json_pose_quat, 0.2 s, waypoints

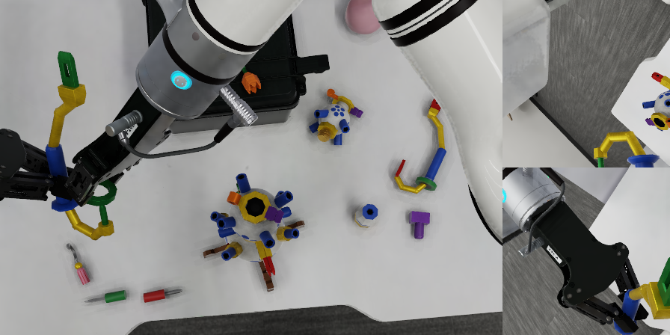R 300 151 455, -28 56 -78, 59 -55 -60, 32. L 309 192 421, -23 -86 -47, 69 20 -70, 14. Camera 160 27 977, 27 -1 -96, -5 -100 0
{"right": {"position": [0.300, 0.151, 0.455], "rotation": [0.328, -0.880, -0.344, 0.028], "gripper": 0.032}, "left": {"position": [0.309, 0.192, 0.421], "rotation": [0.103, 0.379, 0.767, -0.507], "gripper": 0.014}}

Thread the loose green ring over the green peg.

{"right": {"position": [0.293, 0.151, 0.448], "rotation": [0.326, -0.880, -0.345, 0.025], "gripper": 0.000}, "left": {"rotation": [0.105, 0.379, 0.765, -0.509], "gripper": 0.000}}
